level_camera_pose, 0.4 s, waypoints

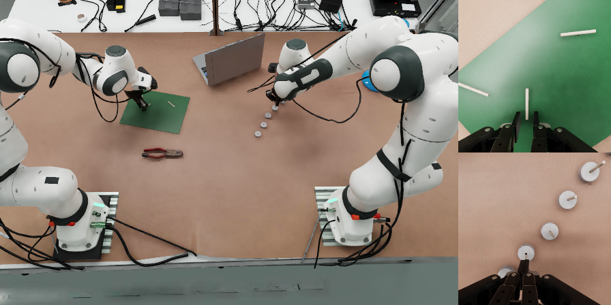R 244 1019 705, 1 100 -1, 100 -1 1, 3. L -395 1058 700, 0 100 -1, 66 0 -75, 22. Camera 1076, 2 91 40, 100 -2 0
R561755426501600499600499501003 L401764425500600499566500425022

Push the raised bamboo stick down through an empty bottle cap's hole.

R561756426500600500600500501000 L401765425500600500566500425021
